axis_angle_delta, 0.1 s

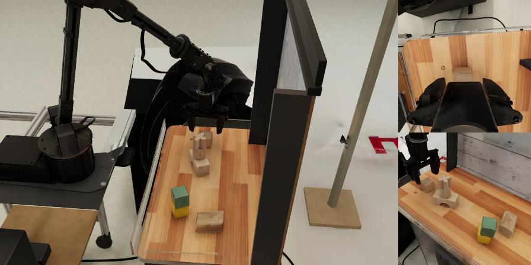R 264 150 53, 2 0 -100, 100 -9 2, 56. Camera 301 -599 613, -6 79 -61, 100 7 1

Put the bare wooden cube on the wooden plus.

position: -0.5 -0.6 -1.8; rotation: -0.47 0.81 -0.34 0.3; gripper: 5.6
